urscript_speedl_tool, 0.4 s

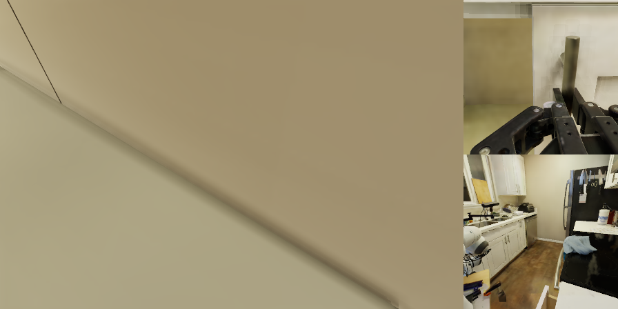R 408 1429 1606, 59 13 80, 81 0 -59, 13. Camera 1119, 0 66 75, 100 0 0

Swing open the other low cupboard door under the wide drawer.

speedl(in_tool([-0.011, 0.009, -0.064, 0.17, 0.01, -0.02]), a=5)
rq_move(254)
